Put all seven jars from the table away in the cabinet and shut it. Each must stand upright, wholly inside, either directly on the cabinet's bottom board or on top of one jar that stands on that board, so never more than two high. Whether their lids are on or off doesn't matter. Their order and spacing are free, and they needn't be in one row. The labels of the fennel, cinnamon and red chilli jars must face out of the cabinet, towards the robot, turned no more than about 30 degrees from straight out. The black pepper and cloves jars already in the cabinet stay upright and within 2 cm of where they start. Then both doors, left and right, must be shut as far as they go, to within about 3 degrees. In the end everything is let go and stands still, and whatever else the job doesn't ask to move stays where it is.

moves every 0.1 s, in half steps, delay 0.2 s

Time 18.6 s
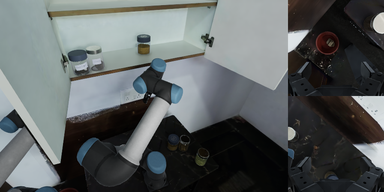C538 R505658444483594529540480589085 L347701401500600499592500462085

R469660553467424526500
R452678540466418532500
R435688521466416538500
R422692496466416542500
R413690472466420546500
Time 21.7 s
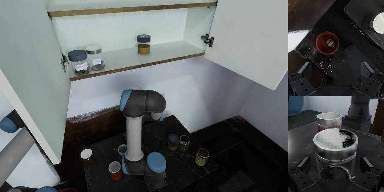C538 R463759414459534416410500544085 L347701401500600499592500462085

R489506477
R489502479
R491500484
R493500488
R496496494502500500470
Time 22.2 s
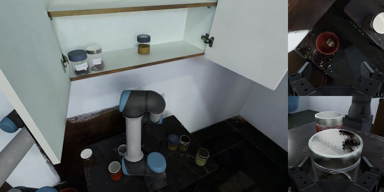C538 R460761409459534415410500544085 L347701401500600499592500462085

R498494498502500500470
R498494500500500500471
R500496500500500500477
R500486500500500500477
R500476500500500500477
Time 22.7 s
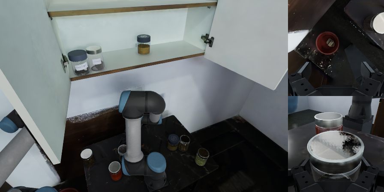C538 R460760408459534416410500544078 L347701401500600499592500462085

R500466500
R500466502
R500464502
R500466502
R500464502
